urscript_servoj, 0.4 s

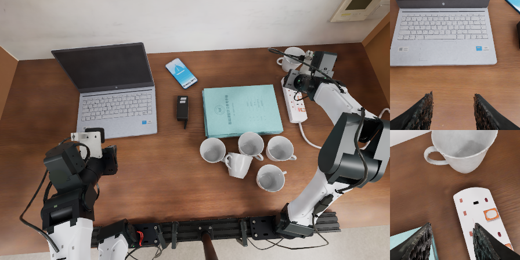R joints -16 118 83 -15 -7 6, 521 -376 93, 65 -6 -76, -28 -95 -16, 41. L joints 15 48 38 -37 10 11, 257 287 173, 70 0 -71, 1 -100 1, 42. Camera 66 25 789, 36 -2 -93, -6 -100 -1
servoj([-0.2820, 2.0562, 1.4449, -0.2655, -0.1164, 0.1120]) # right
rq_move(140) # right
servoj([0.2674, 0.8387, 0.6679, -0.6529, 0.1795, 0.1859]) # left
rq_move(138) # left

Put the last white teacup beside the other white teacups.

servoj([-0.3095, 2.1986, 1.7107, -0.2980, -0.0254, 0.2144]) # right
rq_move(137) # right
rq_move(136) # left
